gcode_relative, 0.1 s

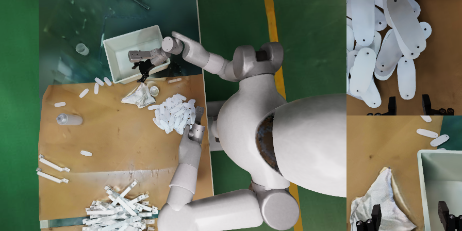R 460 -320 204, 77 22 -60, 28 -96 1, 71. L 182 16 58, 0 0 -100, -95 31 0, 33. Camera 287 -31 994, 0 -7 -100, -100 7 0

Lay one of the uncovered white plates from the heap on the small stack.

T2 G91 G1 X-1.1 Y0.2 Z-1.3 A0.0 B0.0 C0.0 S32.8
